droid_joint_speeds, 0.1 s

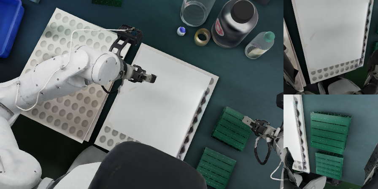R joints -73 -39 84 -114 -27 26 87, 395 -287 162, 29 28 -92, 3 -96 -28, 120. L joints 54 -49 -55 -120 28 48 -80, 391 129 194, 30 -34 -89, -5 -94 35, 120. Camera 181 18 1255, 14 6 -99, 41 -91 0

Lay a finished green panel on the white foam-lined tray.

[0.14, 0.09, -0.16, 0.14, 0.15, 0.00, 0.02, 0.00, -0.22, 0.06, 0.32, 0.12, -0.33, 0.16, 0.23, 0.00]
